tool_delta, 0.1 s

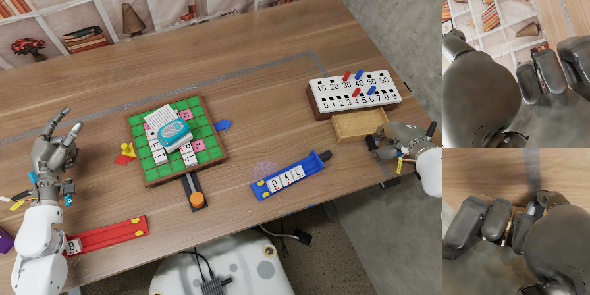R 431 761 370, 0 100 1, -48 0 -88, 8, tips -55 -154 226, -55 -169 227, -30 -138 133, -6 -138 135, 8 -150 123. L -345 633 377, 72 -9 69, -57 48 66, 94, tips -80 113 220, -84 227 218, -35 150 122, -17 156 123, 5 158 114. Camera 783, 0 90 44, 100 0 0

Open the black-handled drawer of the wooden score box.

R507507499500500500498t500501500
